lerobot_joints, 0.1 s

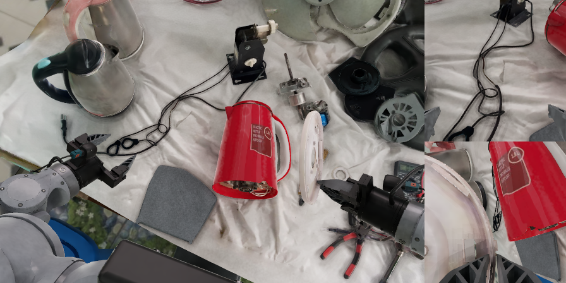R joints -34 1 -5 -114 143 39 8, 295 -166 271, 21 83 -51, -28 -45 -85, 5. L joints 164 -36 -104 -122 -41 -5 4, 249 284 160, 77 -25 -59, -30 -95 1, 83. Camera 97 -5 942, 30 11 -95, 34 -94 0
{"right_j1.pos": -33.9, "right_j2.pos": 0.6, "right_j3.pos": -4.8, "right_j4.pos": -113.8, "right_j5.pos": 142.7, "right_j6.pos": 38.9, "right_j7.pos": 8.4, "right_grip.pos": 7, "left_j1.pos": 163.6, "left_j2.pos": -35.8, "left_j3.pos": -104.4, "left_j4.pos": -121.7, "left_j5.pos": -41.3, "left_j6.pos": -5.1, "left_j7.pos": 4.1, "left_grip.pos": 100}

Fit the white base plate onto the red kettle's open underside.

{"right_j1.pos": -33.9, "right_j2.pos": 0.6, "right_j3.pos": -4.8, "right_j4.pos": -113.8, "right_j5.pos": 142.7, "right_j6.pos": 38.8, "right_j7.pos": 8.5, "right_grip.pos": 0, "left_j1.pos": 163.2, "left_j2.pos": -35.8, "left_j3.pos": -104.2, "left_j4.pos": -121.6, "left_j5.pos": -41.5, "left_j6.pos": -5.1, "left_j7.pos": 3.4, "left_grip.pos": 100}
